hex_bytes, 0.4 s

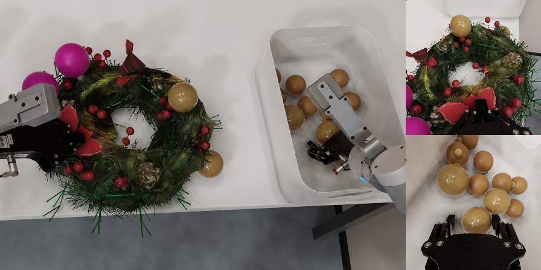R 366 818 344, -3 82 57, 74 -37 57, 59. L -59 764 286, 77 57 28, 32 3 -95, 1. Camera 855, 16 92 37, 99 -17 0

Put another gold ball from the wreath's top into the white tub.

93289D6128AE86A9032AE7FC8047FB80A7F880CF57
